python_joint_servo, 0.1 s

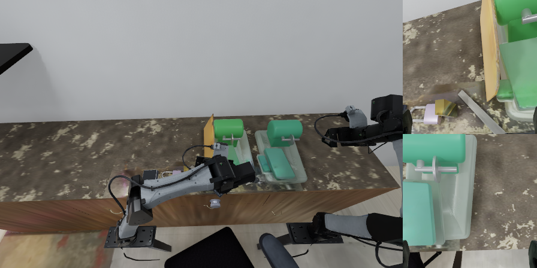R joints -14 76 99 -83 -5 -13, 275 -451 317, 50 -3 -87, -1 -100 3, 98. L joints -75 119 121 -87 -53 -64, 238 42 243, 78 17 -60, 0 -96 -27, 97. Camera -91 69 838, 62 1 -79, -2 -100 -3
right.servo_j([-0.239, 1.334, 1.722, -1.448, -0.088, -0.219])
right.gripper.move(0.098)
left.servo_j([-1.301, 2.083, 2.106, -1.513, -0.927, -1.124])
left.gripper.move(0.097)

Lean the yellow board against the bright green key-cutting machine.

finish()
